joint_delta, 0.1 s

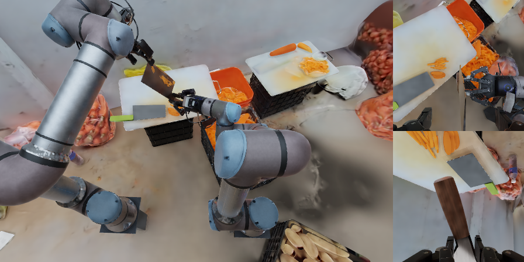R joints 92 -78 132 -202 -32 -34, 477 74 657, 42 87 -27, -91 41 -11, 31. L joints 69 -93 74 -81 -110 180, 474 164 869, 2 -37 -93, -40 -86 33, 86. Camera -119 -47 1441, 48 1 -88, 3 -100 1

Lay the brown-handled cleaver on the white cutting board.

R500501500500500500469 L501501492507500502501
